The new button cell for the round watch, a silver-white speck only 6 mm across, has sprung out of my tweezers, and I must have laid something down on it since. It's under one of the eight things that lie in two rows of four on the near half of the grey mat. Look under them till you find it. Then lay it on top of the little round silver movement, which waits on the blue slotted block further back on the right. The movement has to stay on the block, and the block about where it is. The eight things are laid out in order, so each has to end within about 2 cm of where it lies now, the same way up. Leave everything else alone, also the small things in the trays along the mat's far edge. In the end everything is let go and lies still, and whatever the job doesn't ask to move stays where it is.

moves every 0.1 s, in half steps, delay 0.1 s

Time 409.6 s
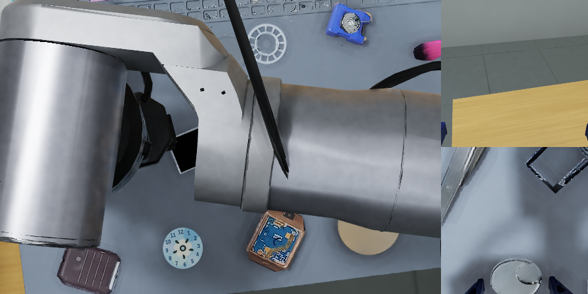C586 R491679247500600501597500526048e551596236 L448626306512529595599497488104e438647192

R499504496
R499504496
R499504496
R499504496
R500504498
R500504498
R499504496
R499504496
R500504498
R500504498
R499504496498500500479
R499504496498500500479
R504504497498502498488
R504504497498500498492
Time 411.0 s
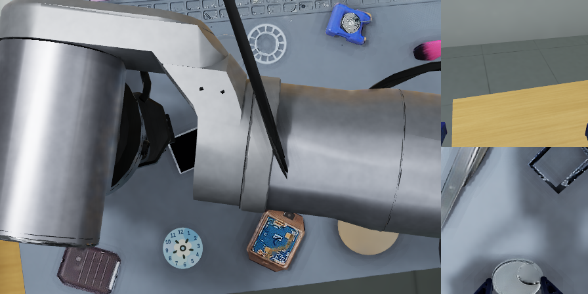C586 R491679247500600500597500526037e551596236 L448626306512529595599497488104e438647192

R504504497500500500492
R504504497500500500492
R502492498
R502482498
